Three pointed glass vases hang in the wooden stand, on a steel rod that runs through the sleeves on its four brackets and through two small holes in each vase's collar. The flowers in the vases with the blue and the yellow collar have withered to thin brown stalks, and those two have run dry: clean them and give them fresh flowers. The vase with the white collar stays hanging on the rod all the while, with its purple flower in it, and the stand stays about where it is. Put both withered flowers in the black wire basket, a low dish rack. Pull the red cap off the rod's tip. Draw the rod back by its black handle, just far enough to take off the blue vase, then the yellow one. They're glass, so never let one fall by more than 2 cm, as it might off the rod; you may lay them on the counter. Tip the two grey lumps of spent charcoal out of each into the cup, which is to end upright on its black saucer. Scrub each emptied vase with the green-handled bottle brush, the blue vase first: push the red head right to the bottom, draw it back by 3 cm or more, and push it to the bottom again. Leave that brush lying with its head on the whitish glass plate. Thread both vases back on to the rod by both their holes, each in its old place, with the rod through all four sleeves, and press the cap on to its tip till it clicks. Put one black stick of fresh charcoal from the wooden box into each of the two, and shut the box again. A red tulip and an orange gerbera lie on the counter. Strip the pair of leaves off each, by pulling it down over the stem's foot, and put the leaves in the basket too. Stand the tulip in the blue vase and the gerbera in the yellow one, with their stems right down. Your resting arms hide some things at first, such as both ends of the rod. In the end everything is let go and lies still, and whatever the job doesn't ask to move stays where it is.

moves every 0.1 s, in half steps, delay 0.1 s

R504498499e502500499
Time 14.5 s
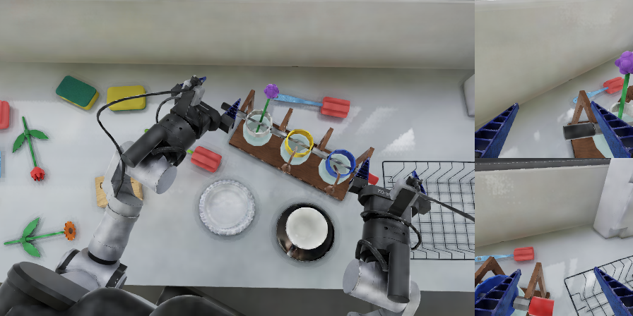C574 R590698299530528591595500469104e543693177 L493702348555529578582498443104e425694236

R516492497503504497500e505498496
R534480495506510494500e513498494
R544470493509512490500e518496492
R552458492514512487500e521494488
R556446491518514483500e526494485
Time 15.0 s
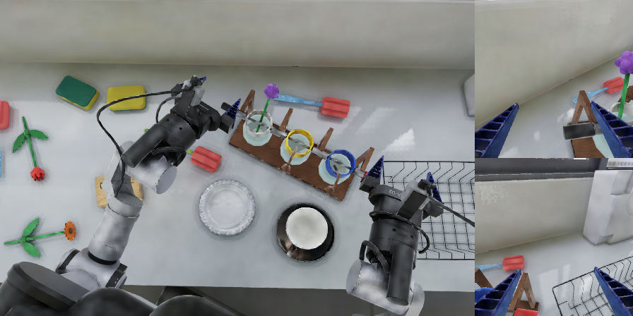C574 R598693298538520590592497462104e545692176 L493702348555529578582498443104e425694236

R555438487519512483500e530492483
R543424489523506479500e533488480
R535414490525504474500e537486479
R517410494526496472500e539484478
R493412498524488473500e541482477
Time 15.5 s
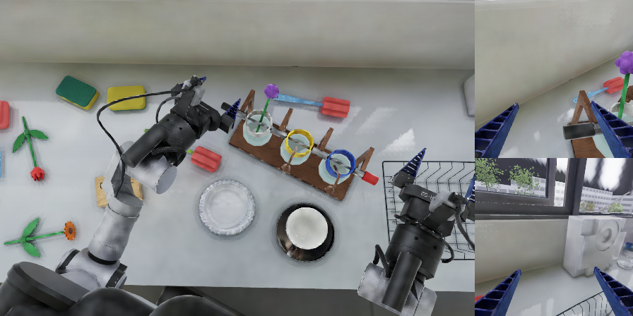C574 R610671295546492589588489454104e554689172 L493702348555529578582498443104e425694236

R475416500522480473500e541478477
R449428507517472471500e541476479
R434448506512466473500e541474477
R416472508503460473500e541472477
R409498506495458474500e538472481
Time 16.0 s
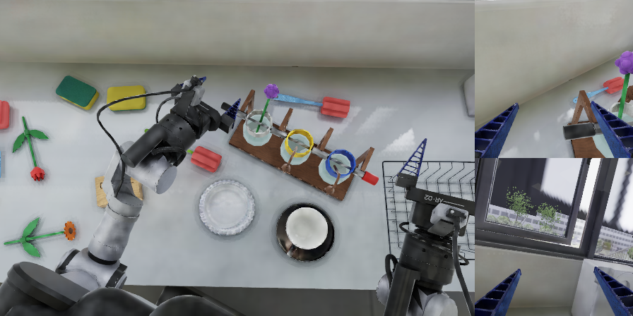C574 R598652296518467593592473473104e565683166 L493702348555529578582498443104e425694236

R403524502488456477500e536470481
R408550496478456480500e536468481
R416570489471458483500e534468482
R430586480464464483500e530468483
R443598471461468484500e528468484
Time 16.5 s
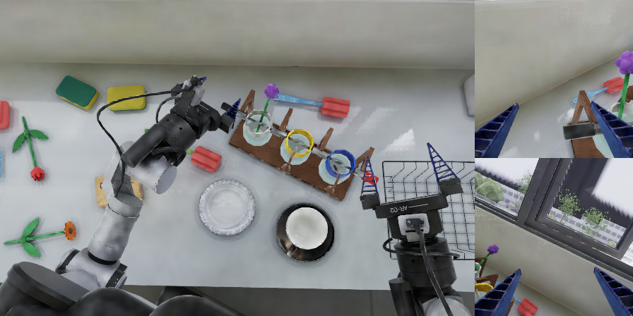C574 R574662295474484595588455516104e575675161 L493702348555529578582498443104e425694236

R460602465459474487500e525470487
R476600462458480489500e521472488
R487592458461484490500e519474489
R496578459467490490500e516478490
R503564465472494493500e512482492
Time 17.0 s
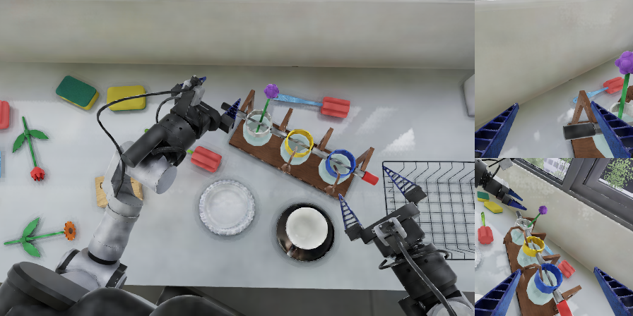C574 R566686285456522587576458549104e581668158 L493702348555529578582498443104e425694236

R501548472479496495500e509488495
R502528482489498498500e506492498
R499512492e502496499
R499506498
R499504498
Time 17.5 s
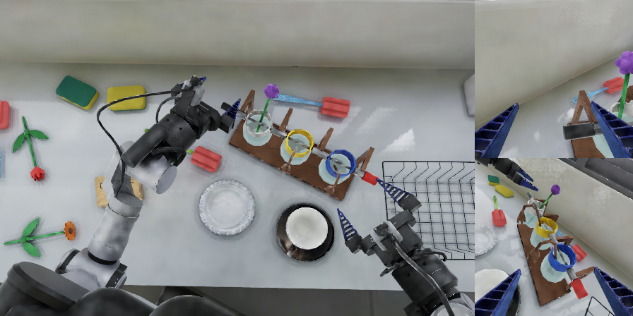C574 R567695281455534583574462556104e582666157 L493702348555529578582498443104e425694236

hold
hold
R496506506497500499477
R490508514497498499477
R488506521502498499466
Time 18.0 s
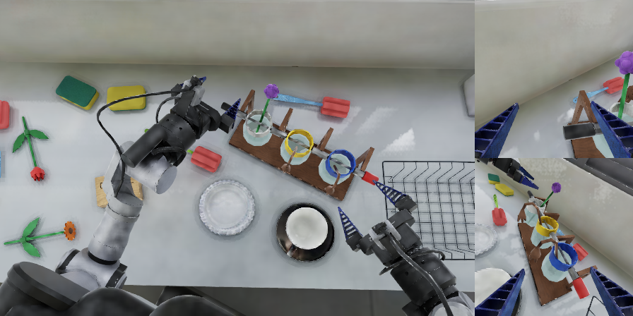C574 R566696281455535582573463557088e583666158 L493702348555529578582498443104e425694236

R490510520502500499477
R488510519500500500466
R488508521500500500476
R484510527500500500480
R481514532501500502491
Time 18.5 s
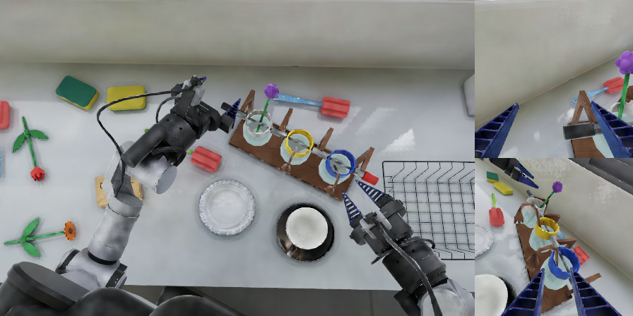C574 R564698287455535582573462557035e583668163 L493702348555529578582498443104e425694236

R478516539501500502495
R475518545
R482510527500500500472
R494502506500500500472
R500502500500500500486
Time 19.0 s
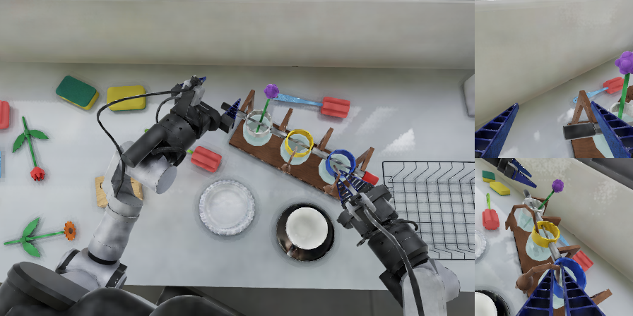C574 R559701295454535582573462557010e582670170 L493702348555529578582498443104e425694236

R500500500500500500495
R500500500500500500495
R500500500500500500495
R495474493
R490446484
R486418477
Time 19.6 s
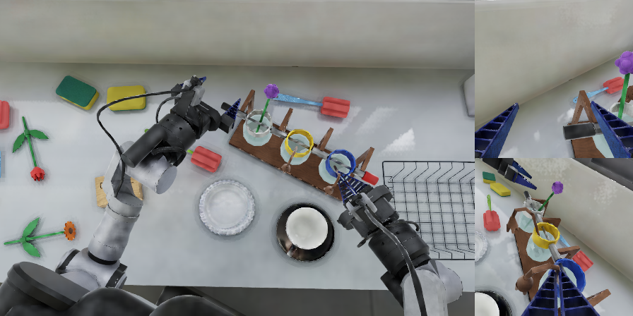C574 R559698294455535582573462557006e583668169 L493702348555529578582498443104e425694236

R484406472
R483400470
R483400470
R526442476507498483495
R569482485514500468495
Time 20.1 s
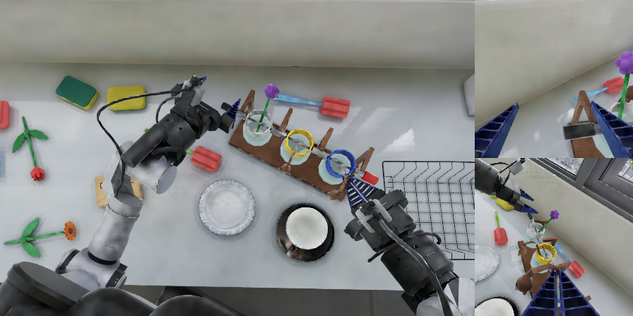C574 R556675287455535582572459556006e590657163 L493702348555529578582498443104e425694236

R604526494511504464495
R616546500510504463495
R623558500502504468495
R621558500494504470495
R622552504488504472495
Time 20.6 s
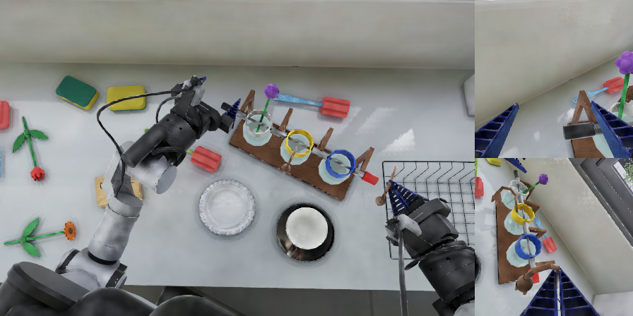C574 R583683285468542585554434553006e589656160 L493702348555529578582498443104e425694236

R620556503481502475495
R617560502479502477495
R613564501479504477495
R585578500484504484495
R558584503490502489495
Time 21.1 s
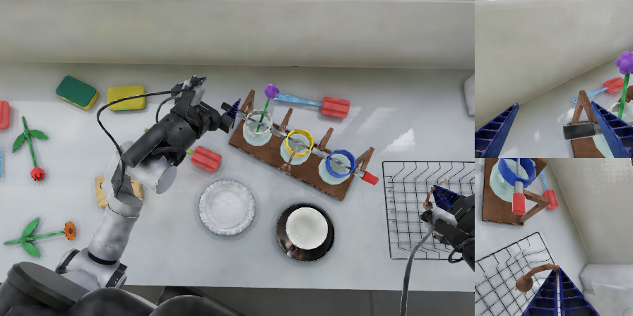C574 R613699286481561577539432562006e592654171 L493702348555529578582498443104e425694236

R529598498492502496495
R511598501
R500584500
R500566500
R503534501500500500535
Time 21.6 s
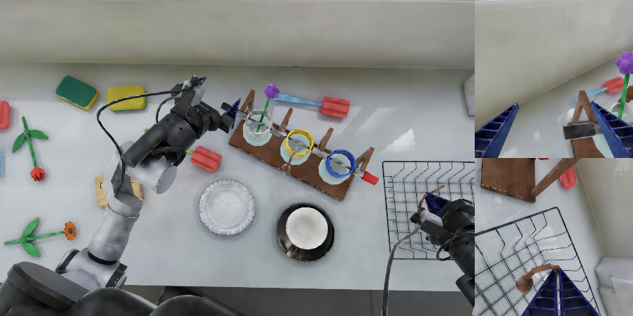C574 R619722286484564575537434565006e589661179 L493702348555529578582498443104e425694236

R500512500500500500535
R499498503502500499525
R499498503500500500506
hold
hold
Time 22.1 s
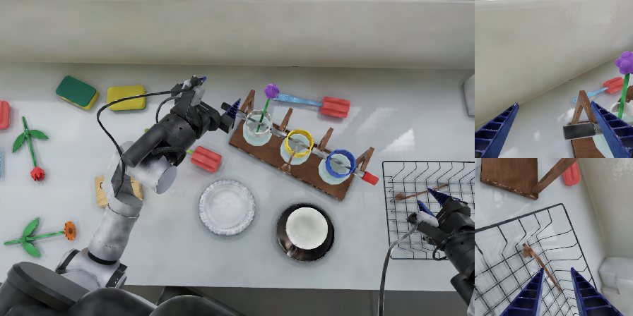C574 R619724286484564575537434565039e588663180 L493702348555529578582498443104e425694236

hold
hold
hold
hold
R500470500
R500440500
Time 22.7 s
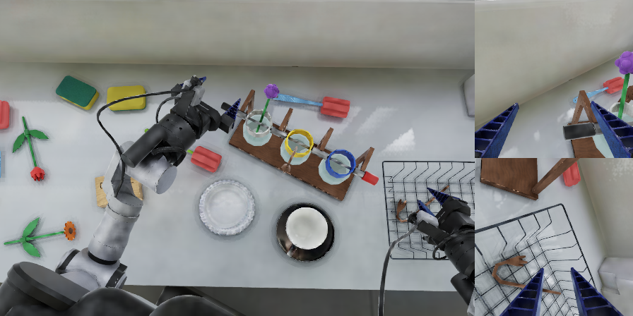C574 R619723286484565575537434565039e588662180 L493702348555529578582498443104e425694236

R488404502503498501500
R475384502501500504500
R433404508505500513500
R392436512508498523500
R370472511505498528500
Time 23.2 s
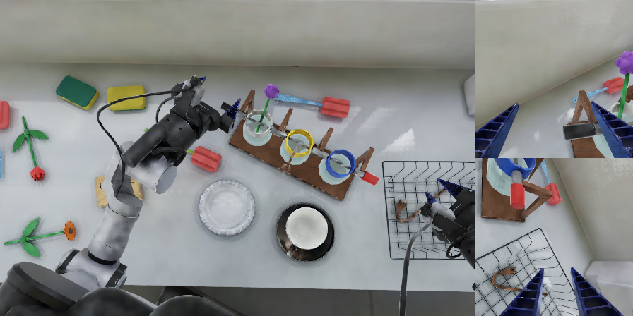C574 R609701287480562576544436563039e592654173 L493702348555529578582498443104e425694236

R369482514507500527500
R365492513508498529500
R360496511507498532500
R364494511507500532500
R362492512507500532500
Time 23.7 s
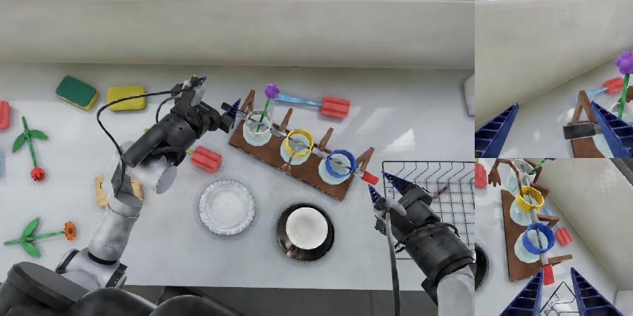C574 R576697290465550580561447559039e589660168 L493702348555529578582498443104e425694236

R364492511506500530495
R366490510506498530495
R394492507506498523500
R424494505504500518500
R461496503501500510500
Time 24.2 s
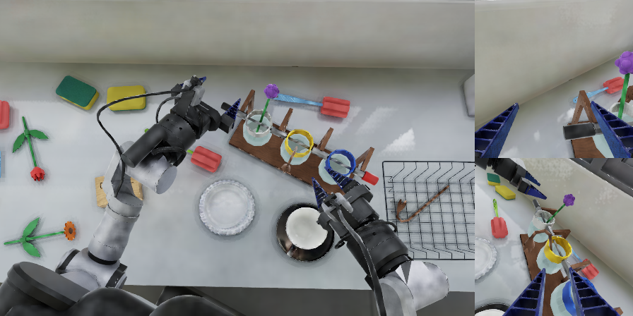C574 R546695293455536582573461557035e582670169 L493702348555529578582498443104e425694236

R485496501
hold
hold
R490506520502500499495
R480516539502500499495
R469522551500500500495
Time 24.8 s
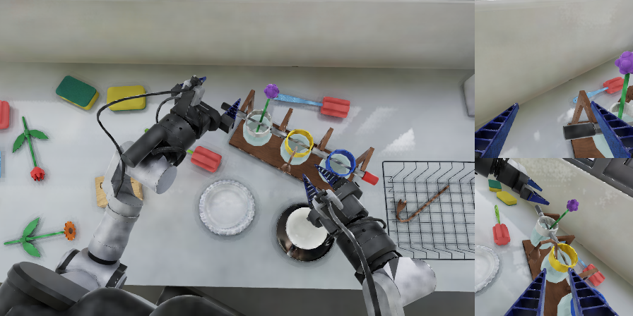C574 R541696296454534582573462557032e579673172 L493702348555529578582498443104e425694236

R468524555
R471518546
R479516537
R488510519500500500472
R496504506500500500472
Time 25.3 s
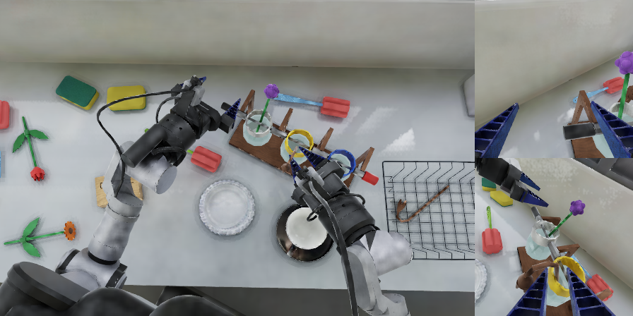C574 R535701308455534582573462557021e574678183 L493702348555529578582498443104e425694236

R500500500500500500487
R500500500500500500495
R500500500500500500495
R500500500500500500495
R495474491 L479500507494494494500
R490446484 L460502514485490488500
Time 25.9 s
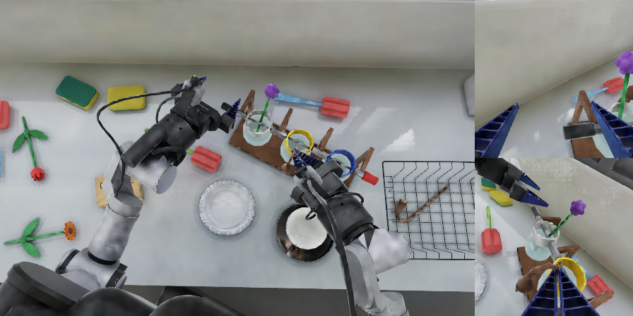C574 R534700308455535582573462557005e574678184 L493702348555529579583497444104e426695236

R486416477 L472502499468476475493e512502498
R486404471 L493502481455464461493e549504487
R484394472 L513494470453464457485
R484394472 L509496471451464458488
R527420467509500489495 L510496473451464458482e512496523
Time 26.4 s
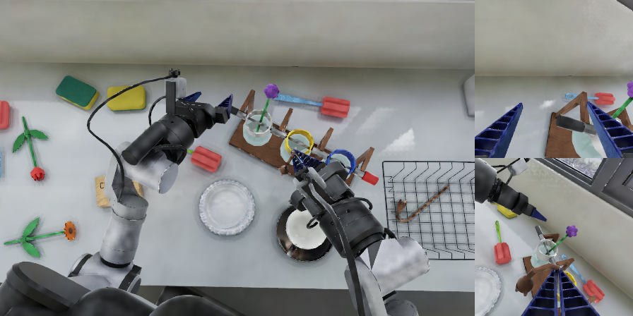C574 R531679301454535582574463557006e578674182 L489703345544543579586455477089e433695235

R568446464512500479495 L511498471452464459488e508496529
R606482465512502473495 L511498471452464459483
R622500466515502469495 L511498471451466458488
R632522467507504472495 L510498473451464458482e510492530
R630530466502504474495 L508498474452464459488e504492530
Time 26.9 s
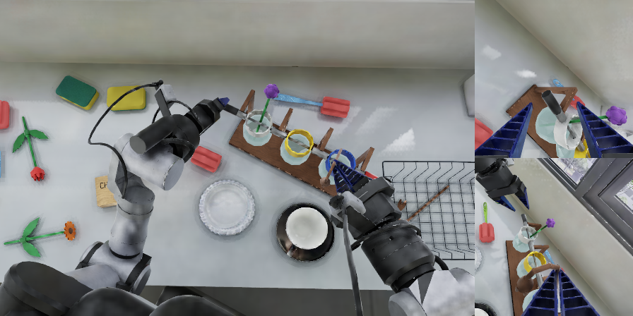C574 R552671292461535585562442552006e587664170 L491704336540563567559427534061e438694240

R631538467498504475495 L507498478462472469488
R626546467492504477495 L503498484471478476493
R626552467489504481495 L503498490485490486500e486498513
R622554468487504481495 Le467500516
R622558468485506482495
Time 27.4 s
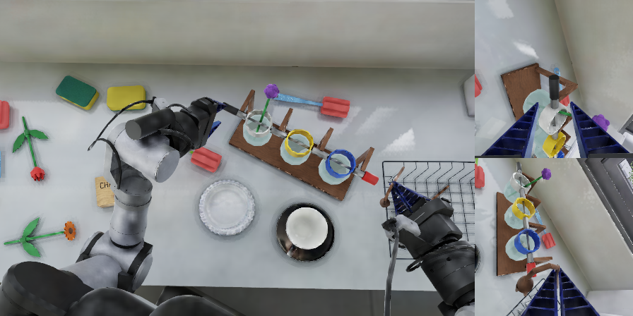C574 R584682283471547584549432555006e590655159 L492704332542570557533429563046e438692245

R620560467483504482495
R614564469483502482495 Le465496514
R608570471485504482495 Le454496520
R583580478487504488495
R558588484491502493495
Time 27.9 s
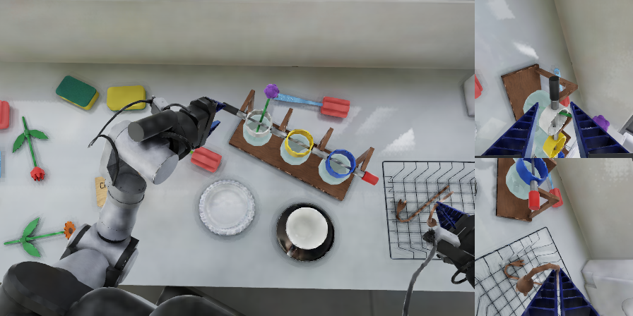C574 R613699276482561577538432563006e591654162 L492704332542570557533429563046e431692249

R528596490 Le467492516
R511600496 Le457490521
R502586499
R502568499
R502534499500502500535 Le477492512
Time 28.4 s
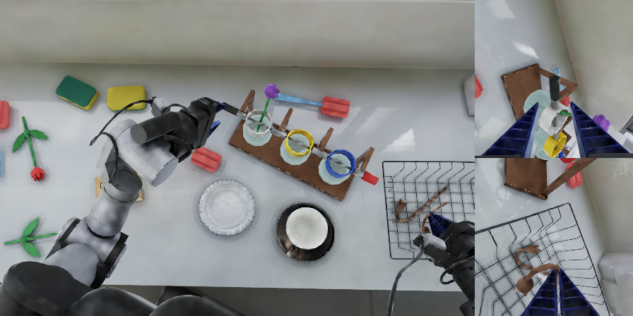C574 R619722274484564575536433565006e587663168 L492704332542570557533429562046e425690252

R500510500498502501535 Le472490516
R500500500500500500525
R500500500500498500506
hold
hold
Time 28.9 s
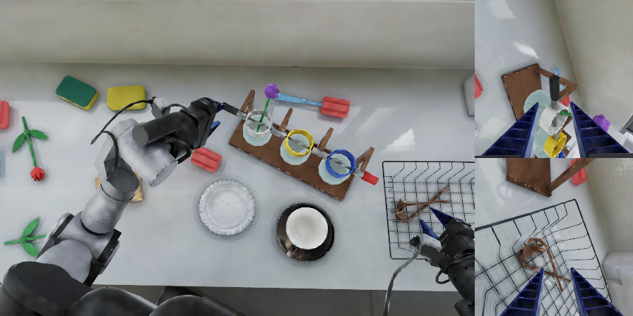C574 R619725274484564575537434565039e586664169 L492704332542570557533429562046e422689253

hold
hold
hold
hold
R498470501
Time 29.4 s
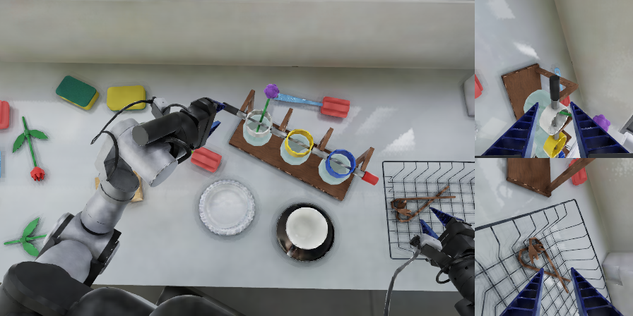C574 R619725274484564575537434565040e587663169 L492704332542570557533429562046e422689253

R498442501
R492406503503498497500
R480388503506498498500
R434422517519492493500 L512520517500500500494e492494513
R392468525528486490500 L524540532500500500494e498492518
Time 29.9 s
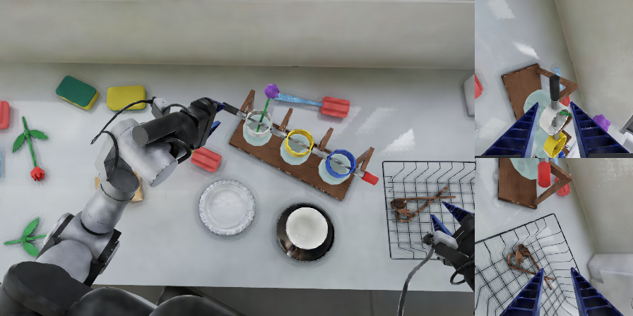C574 R615705275484561578536430562040e589658163 L493705333542570557533429562045e422689254

R371510524530486494500 L524546534
R378518525532486493500 L524540532
R400522518524490496506 L515522518500500500460
R431516513518494496506 L504508505500500500460
R467506507509496497500 L501500502501500502475
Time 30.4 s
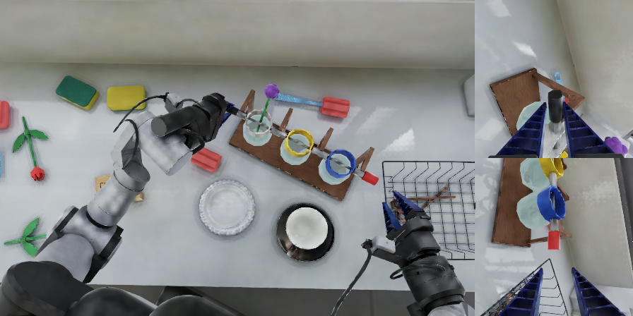C574 R588706282478541589524414546044e578670155 L498713339543570557533429562022e423688256

R487504500 L500502500501500502483e492496507
L500502500500500500483e492496507
L500500500500500500483
hold
hold
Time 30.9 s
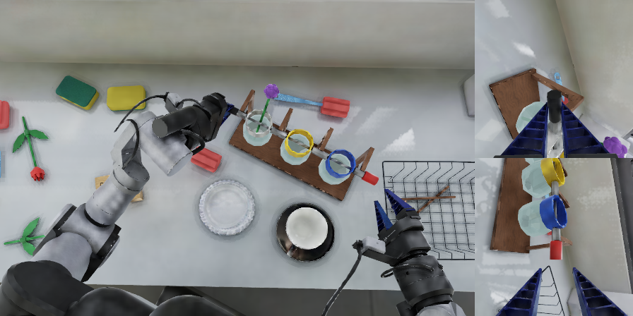C574 R585707282478539589523413544045e576672156 L498713339542570557533429562018e422688257

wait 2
R495512527
R487526555
R481526562
R483524555
R492512530501502502460
R495504510501500502460
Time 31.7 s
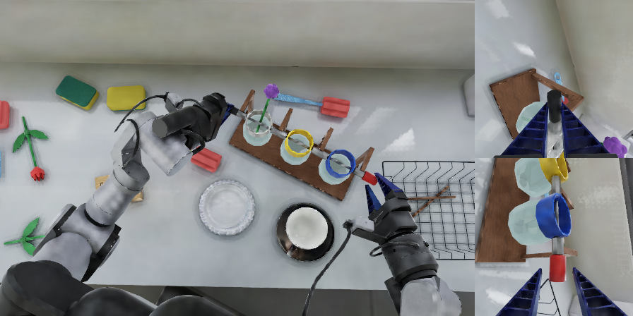C574 R582712294478539589523413544038e575676165 L498713339542570557533429562018e422688257

R499502503500500500470
R498502501500500500477
R498500501500500500478
R498500501500500500478
R514502493
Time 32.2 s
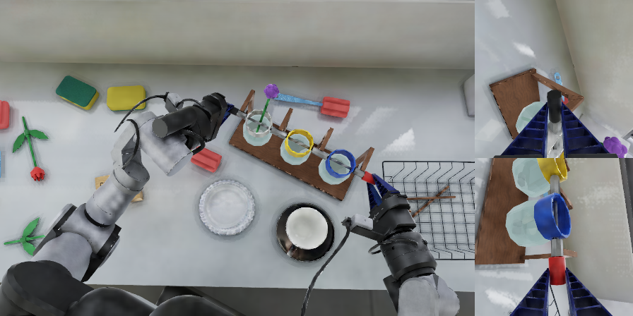C574 R582712294478539589523413544023e575676166 L498713339542570557533429562018e423688257

R528502484
R553502469499502503490
R568502459497504503490
R553498420487520517490
R532492385478534533490
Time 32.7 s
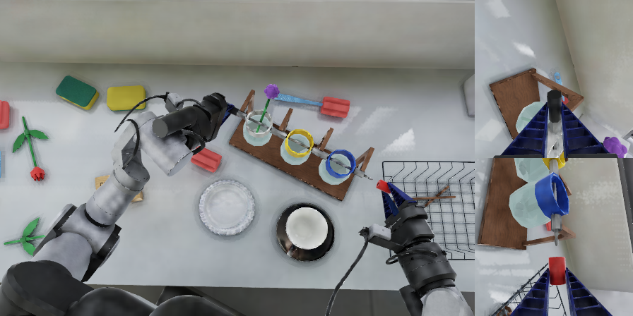C574 R592712286480540589529415544023e576673161 L498713339542570557533429562018e423688257

R511490367475538538490
R508488364473542539490
R507492362472542541490
R512496363471544544490
R521524378467548545490
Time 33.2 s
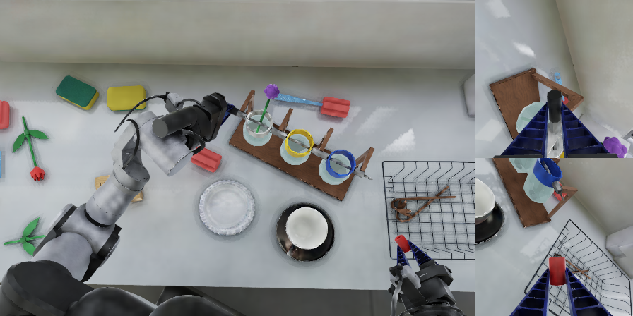C574 R597710252495557582575448541023e576655135 L498713339542570557533429562018e423688257

R527544395468550547490
R537582447473544543490
R545614491475540538490
R536612517480530528490
R528598526484522522490
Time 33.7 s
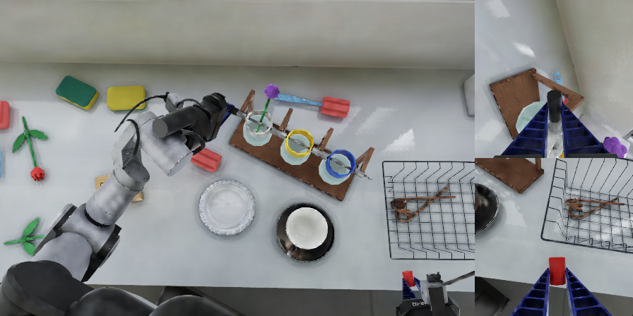C574 R605730236499575566599491512023e577653135 L498713339542570557533429562018e423688257

R515576526492512513490
R509556525496506506490
R501548521
R500544523
R498526513501500502524
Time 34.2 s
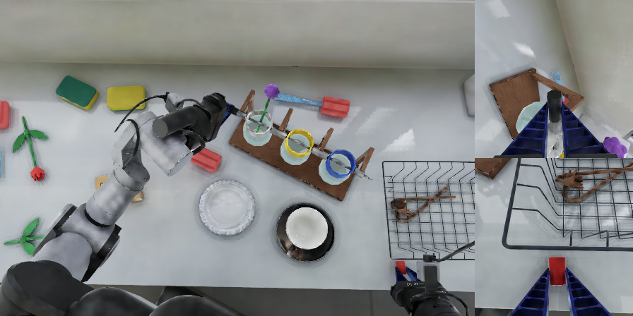C574 R608747242498579561600500503023e579663147 L498713339542570557533429562018e423688257

R498506505501500502524
R498502501500500500518
hold
hold
hold
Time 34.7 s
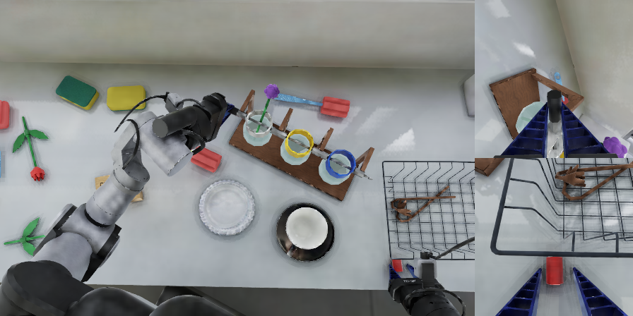C574 R608749243498579561600500503045e579665149 L498713339542570557533429562018e423688257

hold
hold
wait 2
R500476483
R501454466
R496432463509504495500
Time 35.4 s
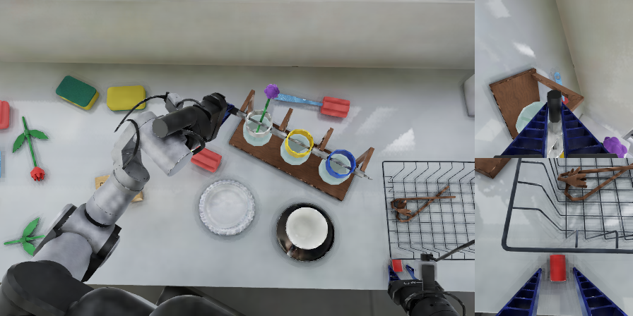C574 R608746241498579562600500503045e578663146 L498713339542570557533429562018e423688257

R480420473518510490500
R480444486516508490514
R484468497511504494514
R491478499508504497528
R494480500508504497521
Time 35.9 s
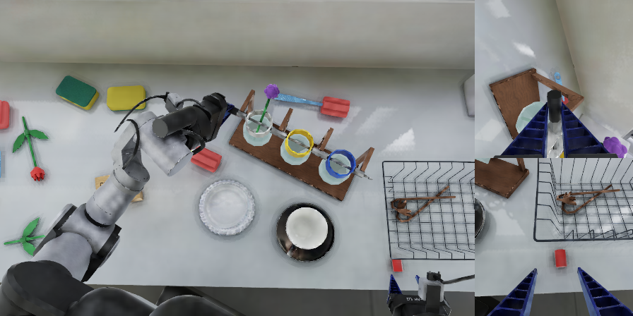C574 R604732237506571570600494497064e573657133 L498713339542570557533429562018e423688257

R496482499507504495530
R492482501507504495521
R482468508513506495511
R470456517521508493500
R447454550528504495500
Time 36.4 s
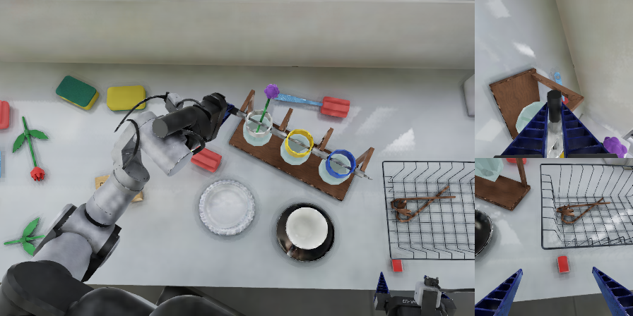C574 R601726238512564576599491492099e566660130 L498713339542570557533429562018e423688257

R429456577534502499500
R420470600530496502500
R423486607525490506500
R427494612523486507500
R430504609519486506500
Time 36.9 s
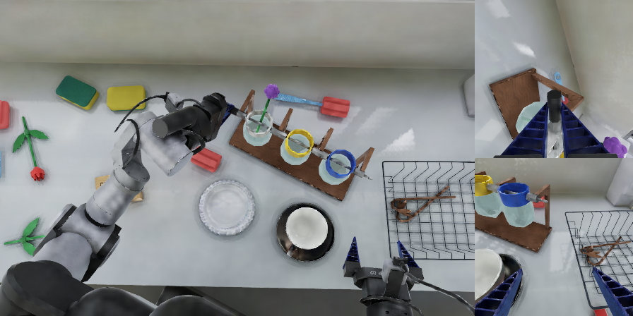C574 R583718261510542590599494492100e554675136 L498713339542570557533429562018e423688257

R431506606517486507500
R433506606519486506500
R448508583515490506500
R461508560508492506500
R483506529
